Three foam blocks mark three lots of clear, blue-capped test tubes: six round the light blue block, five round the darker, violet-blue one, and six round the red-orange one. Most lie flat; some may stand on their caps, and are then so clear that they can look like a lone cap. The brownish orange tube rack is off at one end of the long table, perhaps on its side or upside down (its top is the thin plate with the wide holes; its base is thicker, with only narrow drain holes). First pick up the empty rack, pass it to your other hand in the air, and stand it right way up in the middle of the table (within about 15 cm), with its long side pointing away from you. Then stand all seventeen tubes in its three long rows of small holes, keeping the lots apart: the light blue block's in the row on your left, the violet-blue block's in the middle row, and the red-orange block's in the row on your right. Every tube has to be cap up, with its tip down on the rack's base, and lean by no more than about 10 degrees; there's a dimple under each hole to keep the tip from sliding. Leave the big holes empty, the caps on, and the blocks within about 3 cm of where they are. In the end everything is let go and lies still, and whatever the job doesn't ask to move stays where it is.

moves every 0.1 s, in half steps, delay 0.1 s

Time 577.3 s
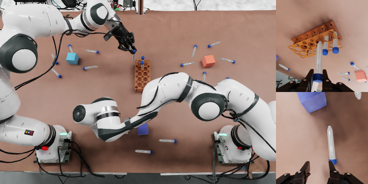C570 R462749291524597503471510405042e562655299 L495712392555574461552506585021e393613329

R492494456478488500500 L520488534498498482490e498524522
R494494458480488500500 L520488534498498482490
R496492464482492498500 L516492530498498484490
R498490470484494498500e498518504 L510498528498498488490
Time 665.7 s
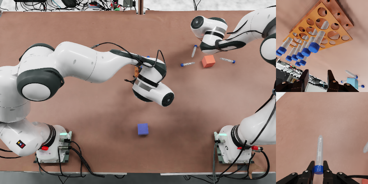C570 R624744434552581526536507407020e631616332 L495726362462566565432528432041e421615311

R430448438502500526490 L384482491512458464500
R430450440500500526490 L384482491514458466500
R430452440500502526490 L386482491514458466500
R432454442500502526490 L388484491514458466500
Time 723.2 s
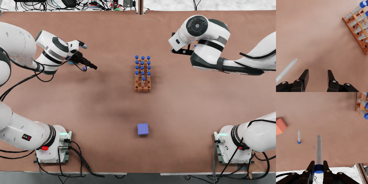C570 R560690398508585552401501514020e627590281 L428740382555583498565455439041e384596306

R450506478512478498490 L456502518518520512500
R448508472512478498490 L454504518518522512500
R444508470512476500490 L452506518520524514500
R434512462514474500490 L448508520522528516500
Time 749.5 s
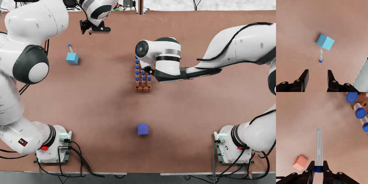C570 R545713373545583532423519561020e609602306 L420703420442581500425446462041e403610321

R444474462520506490490 L434540538474490480500
R440482462520506490490 L434544536474492478500
R442488466520506490490 L440542534476492478500
R442492466520506490490 L438548534478492476500
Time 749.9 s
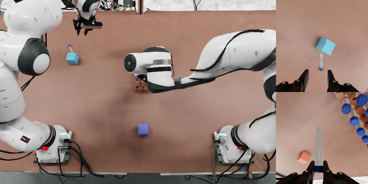C570 R538708365551576540425517564020e604603303 L410710424452586485422450463041e399615328

R442492468520506490490 L438552534480492472500
R446492470518506492490 L440552534480494472500
R448494472520506492490 L438554534482494470500
R452496474520506492490 L440556536486496468500
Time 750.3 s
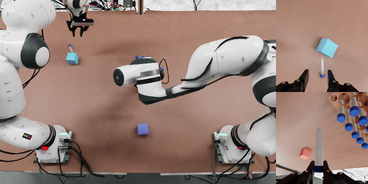C570 R531707359555569547426514566020e596608303 L400718428465590474418457463041e394621335

R454498476520506490490 L442558534486496466500
R458502480520504490490 L440560534490496466500
R460504482520504490490 L440562536494496464500
R462506484522504490490 L440564538496496464500
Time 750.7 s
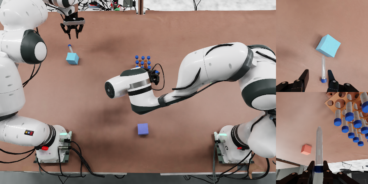C570 R525706353559561553427511568020e590612303 L390728430481592465413468463041e386627341

R472504492516506494490 L460546532498498474500
R474506494516506494490 L458546532502498474500
R478504496516504494490 L462546534504500474500e438540522
R478504496516504494490 L460546532504500472500e434540520
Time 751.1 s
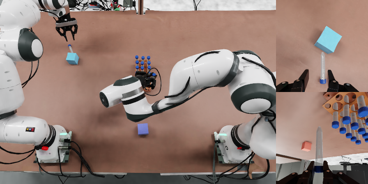C570 R522707351561554557428508569020e583617301 L382736433495593463411479460041e378633346

R480506494516504494490 L458544530504500474500
R484504498512504496490 L466530528504500482500
R486506500512504496490 L474524526506500484500
R488504504512504496490 L484520524506502486500
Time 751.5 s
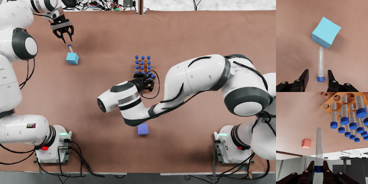C570 R520707349563549560429506570020e580621300 L376743435506592462410489458041e370637348

R490504504512502496490 L488518522506502488500
R490506504510502496490 L486516520506502488500e462520504
R490506502510502496490 L484514520506502488500e458520504
R490504502510502496490 L480514520506502490500
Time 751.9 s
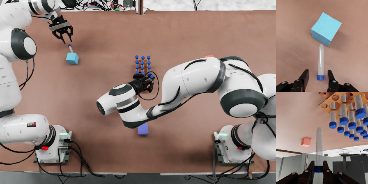C570 R520708349564545562429504570020e578623300 L375745436511592463410494458041e367639349

R490504502510502496490 L472514520506502494500
R490504502508504498490 L470516520506504496500
R492502502508504498490 L476514518506504498500
R492500504506502498490 L482510518506506498500e474516502
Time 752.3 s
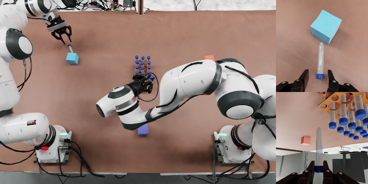C570 R519709348565542563429503570020e576624299 L373747437516592464410499456041e363641349

R492500506 L488504516506506500500e478512500
R494500504 L488502516506504500500
R494498504 L486500514506502502500
R494500504 L484502514504502504500
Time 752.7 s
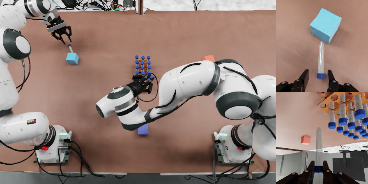C570 R519709349565541564429502571020e575625299 L373748437518592464410501457041e361642349

R496500502 L488502510
L494502508
L498502504
hold
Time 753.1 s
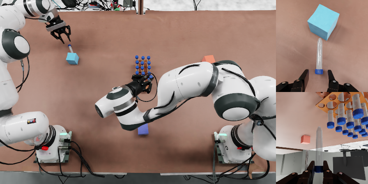C570 R518709349566540564430502571020e574626298 L371748439516593466409500458041e360643349

hold
hold
hold
hold
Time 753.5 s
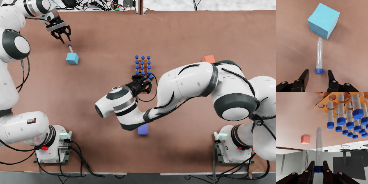C570 R518709349566540564430502571020e574627298 L371748439516593466409500458041e360644349

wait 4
R498528502 L502514494
R496558506500500502490 L504530490
R496564506 L504534488
R494568506 L506540488
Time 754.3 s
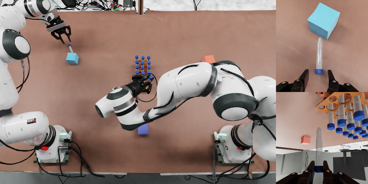C570 R518711349566540564430502571020e574627299 L371750438516592465409500458041e360644349

R494564504 L506544490
R492548502 L506540492e480506498
R490536500 L504534492e476504496
R490522500 L504522494
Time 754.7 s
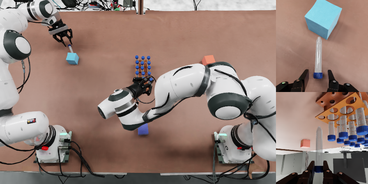C570 R519719350566539564430502571020e572631300 L372755437515592465409499458041e359646350

R488516500 L502514496
R488512500 L500508498
R490510500 L502506498
R490512500 L504508498
